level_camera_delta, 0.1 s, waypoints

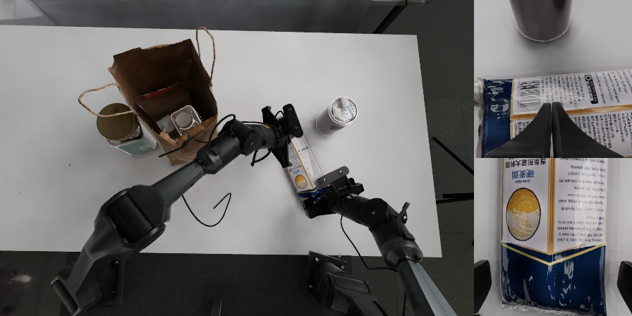R 243 713 24, -21 95 24, 91 10 40, 99. L 160 681 178, 64 74 20, 31 -1 -95, 0. Camera 747, 2 99 17, 100 -2 0

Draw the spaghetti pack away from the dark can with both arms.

R494505500498499504501 L501515497500500500500
